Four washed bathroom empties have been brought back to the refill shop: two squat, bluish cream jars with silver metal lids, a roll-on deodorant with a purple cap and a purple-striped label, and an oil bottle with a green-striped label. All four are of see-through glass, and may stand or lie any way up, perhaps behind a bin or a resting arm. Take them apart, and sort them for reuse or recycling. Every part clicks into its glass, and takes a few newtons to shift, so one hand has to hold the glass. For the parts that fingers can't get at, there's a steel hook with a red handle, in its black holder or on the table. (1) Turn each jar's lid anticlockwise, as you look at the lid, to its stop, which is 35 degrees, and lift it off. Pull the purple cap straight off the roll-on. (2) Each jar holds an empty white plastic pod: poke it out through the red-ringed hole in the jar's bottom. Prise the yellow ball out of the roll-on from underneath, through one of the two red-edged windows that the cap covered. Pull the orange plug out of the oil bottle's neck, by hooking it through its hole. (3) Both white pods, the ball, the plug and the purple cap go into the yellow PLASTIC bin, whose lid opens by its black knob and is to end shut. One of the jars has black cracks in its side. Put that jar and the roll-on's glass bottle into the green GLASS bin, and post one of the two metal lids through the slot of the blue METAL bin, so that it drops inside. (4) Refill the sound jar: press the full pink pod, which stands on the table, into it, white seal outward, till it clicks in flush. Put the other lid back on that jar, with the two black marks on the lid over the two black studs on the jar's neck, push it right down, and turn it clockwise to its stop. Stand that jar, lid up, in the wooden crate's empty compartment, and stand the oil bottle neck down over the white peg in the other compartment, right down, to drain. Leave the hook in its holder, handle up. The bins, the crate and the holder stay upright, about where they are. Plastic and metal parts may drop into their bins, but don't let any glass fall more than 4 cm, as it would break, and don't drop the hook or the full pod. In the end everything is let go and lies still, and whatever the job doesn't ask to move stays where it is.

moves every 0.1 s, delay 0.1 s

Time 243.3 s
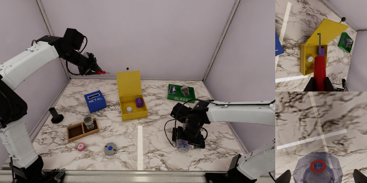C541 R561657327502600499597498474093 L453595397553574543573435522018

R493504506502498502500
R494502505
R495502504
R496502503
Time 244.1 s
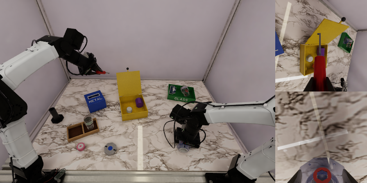C541 R560658328500600500597500475061 L453595397553574543573435522018

R499500501500499500460
R499500501500499500460
R504497496498499498490
R508494492496500496490
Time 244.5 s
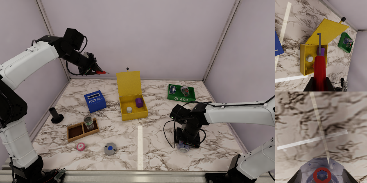C541 R560658328500600500597500475061 L453595397553574543573435522018

R503482496498500498490
R498470501501500501490
R494466504504495503490
R491466506507491505490
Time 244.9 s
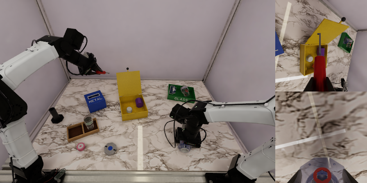C541 R559655328501600499597499476061 L453595397553574543573435522018

R489468506510485506490
R488469508512481506490
R481469512514478507490
R477468517515477508490
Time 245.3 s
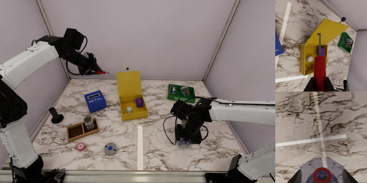C541 R557650329497600506600503491061 L453595397553574543573435522018

R473468520515476508490
R470467523516476509490
R466467526518475511490
R464467527518475512490
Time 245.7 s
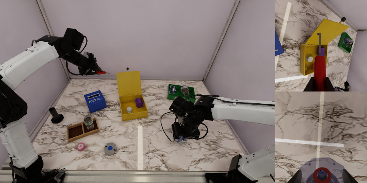C541 R552645334491599514598507516061 L453595397553574543573435522018

R463467529518475512490
R462466530519475512490
R460466532519475513490
R459468532518475513490
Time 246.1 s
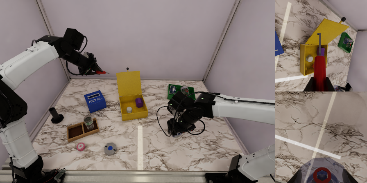C541 R546641339482596522593509536061 L453595397553574543573435522018

R458469531517475513490
R456468532517475513490
R456466533518475514490
R456464533518475515490
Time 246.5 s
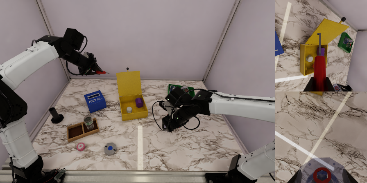C541 R537638346472592526580508560061 L453595397553574543573435522018

R456464533519475516490
R456463533519475516490
R455463533519474517490
R454462533519474517490
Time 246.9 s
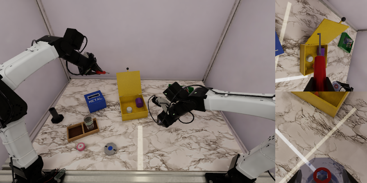C541 R531637352462588527567506574061 L453595397553574543573435522018

R454461533519473518490
R454460532520473518490
R453460531520472518490
R454459530520472518490
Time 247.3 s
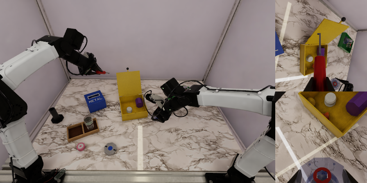C541 R523636359451583526548502588061 L453595397553574543573435522018

R454460529520472518490
R455460528521472519490
R456461527521472519490
R456461526521472519490
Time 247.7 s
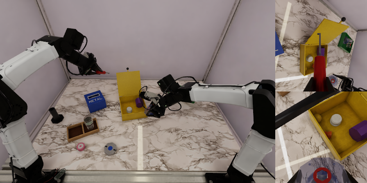C541 R515636366440578521527495596061 L453595397553574543573435522018

R456461526521472519490
R457461525521472519490
R458462524520471519490
R459464523520471519490
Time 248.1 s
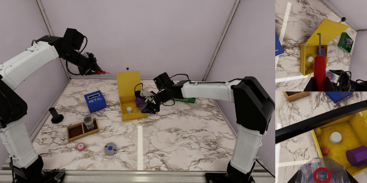C541 R506636374431571513503484599061 L453595397553574543573435522018

R460466521520471519490 L508504488498500499490
R461468518519471519490 L517509476496499497490
R468466512516477517490 L517508476496499497490
R471466510515479517490 L520499469497498495490
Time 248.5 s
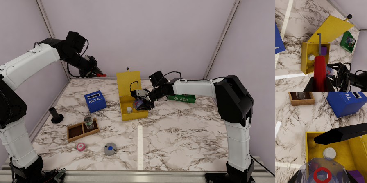C541 R498639379424565505484474595061 L456602392552577536573438528018

R474467508514480516490 L521488468500497493490
R473468510513479516490 L521489464499496492490
R473473511513479516490 L523492460497495491490
R474477509512479514490 L524494462496494491490
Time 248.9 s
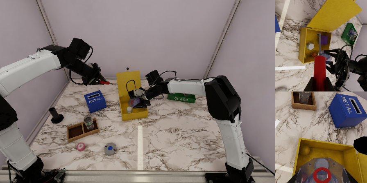C541 R493639383421561500473464590061 L461602382556576533569435532018

R476479506511479514490 L522497463495494491490
R477477505510480513490 L523501467494493491490
R480476503508482513490 L523502471494493491490
R483474501507484512490 L522502477495493491490
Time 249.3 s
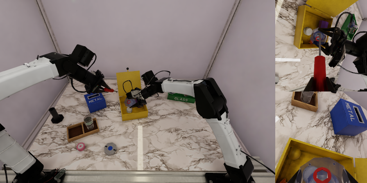C541 R487643387419558493461456581061 L469606368560575528563435542018

R486472500506486512490 L519501482496493492490
R489470498504489511490 L512496491499494493490
R492468497503491511490 L509496499501495494490
R494467496501493511490 L508497504502496495490
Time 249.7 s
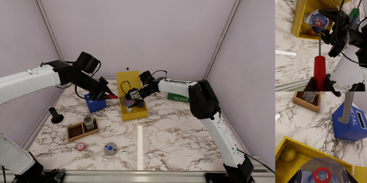C541 R485645388419558489457453577061 L473609365562574526558435548018

R494466496501494511490 L508499505502497496490
R493466497501495511490 L508501504502498497490
R493467497501495510490 L509503504501499497490
R493468498501496510490 L509505504
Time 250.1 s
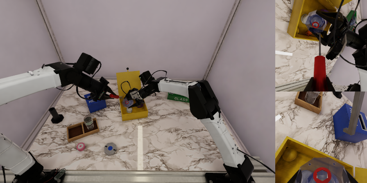C541 R485643387418555487456453576061 L474609366564572528554432550018

R494471498502496509490 L509507504500500498490
R496478497501497506490 L509509503
R498483498501498504490 L508508501
R498485500502499503490 L507506500
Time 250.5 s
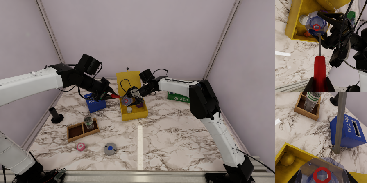C541 R484639387415551484456451575061 L475611367564572528553432551018

R499488500 L506502499
R500491501 L506502499
R500492501 L505502499
R500493501 L505503499
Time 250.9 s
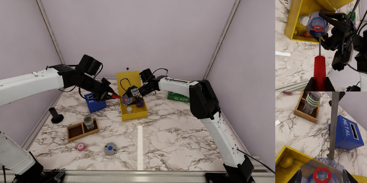C541 R483637387415550484457450575061 L476611367564571528553432550018

R500495501 L504503499
L503502499
R500502501 L502501499
R501504500
